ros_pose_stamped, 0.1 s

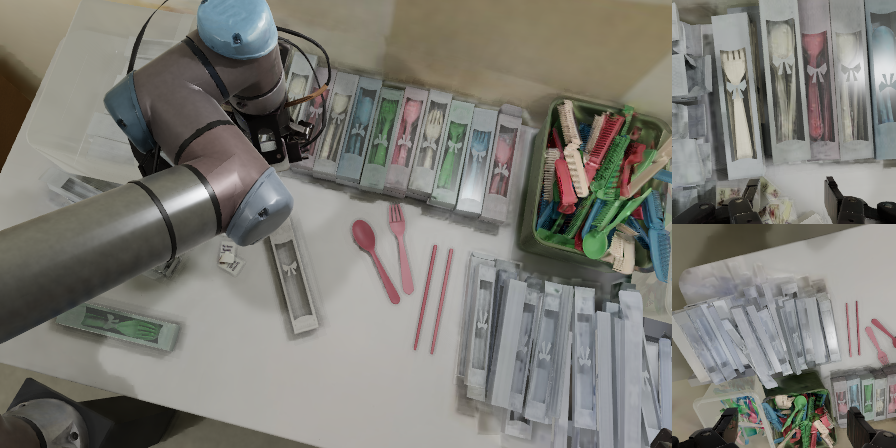R 371 -373 401, 44 1 -90, 4 100 3, 87. L 571 176 114, 0 0 -100, 14 -99 0, 55. Camera 310 -59 856, 24 11 -96, 42 -91 0
right_pose: {position: {x: 0.3706, y: -0.3729, z: 0.4007}, orientation: {x: 0.022, y: 0.974, z: 0.012, w: 0.227}}
right_gripper: {position: 0.0871}
left_pose: {position: {x: 0.5714, y: 0.1758, z: 0.1137}, orientation: {x: -0.998, y: -0.069, z: 0.001, w: 0.000}}
left_gripper: {position: 0.0550}

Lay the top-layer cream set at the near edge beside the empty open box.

right_pose: {position: {x: 0.3707, y: -0.3729, z: 0.4008}, orientation: {x: 0.022, y: 0.974, z: 0.012, w: 0.227}}
left_pose: {position: {x: 0.5941, y: 0.1775, z: 0.0974}, orientation: {x: -0.994, y: -0.111, z: 0.001, w: 0.000}}
